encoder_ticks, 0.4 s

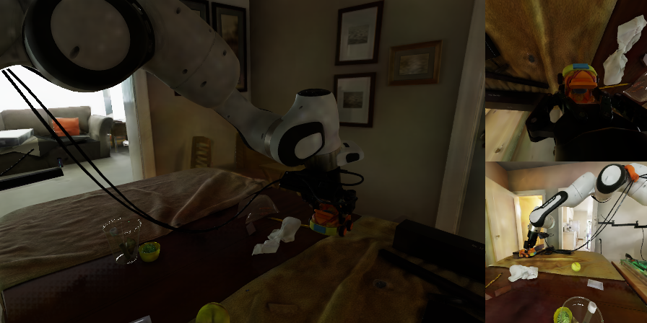R joints -5 53 -2 -74 8 146 -17, 828 -80 136, 34 2 -94, -12 99 -2, 68. Camera 202 -444 480, 64 72 -27, 75 -66 1
1995,2647,2027,1209,2143,3704,1849,68

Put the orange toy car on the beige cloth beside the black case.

1971,2811,2062,1354,2158,3737,1812,40
